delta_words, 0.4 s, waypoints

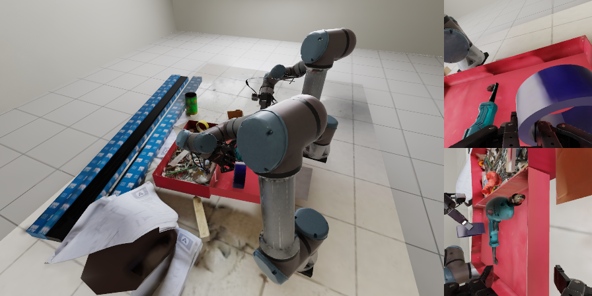R 237 734 1073, -22 55 -81, 21 84 51, 81. L 74 737 710, 76 64 11, -16 35 -92, 20. Camera 872, 0 66 75, 100 0 0

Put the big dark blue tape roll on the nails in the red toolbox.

R right 0 open 1 L left 1 up 116 away 95 tipaway 8 cw 3 tipleft 34 close 20
